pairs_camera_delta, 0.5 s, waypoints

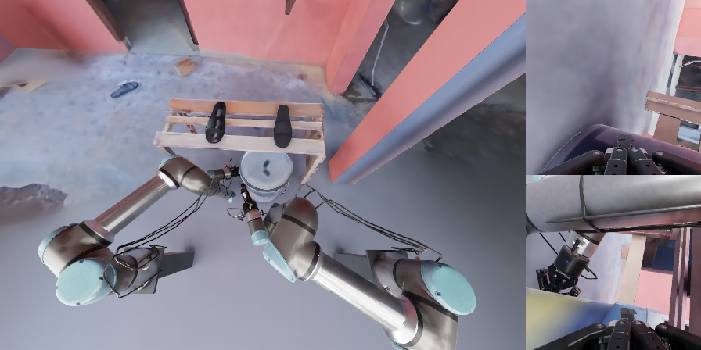R -110 62 929, -33 -77 55, -21 -50 -84, 1. L -94 -40 1229, 84 -15 52, 30 -67 -68, 0. Camera 1178, -1 -38 -92

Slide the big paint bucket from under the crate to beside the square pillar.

R: position x=+8 y=-5 z=-6 rotation rx=+0.5 ry=-0.7 rz=-0.4 grip=-1 | L: position x=+5 y=+6 z=-3 rotation rx=+0.0 ry=+0.4 rz=-0.1 grip=+1
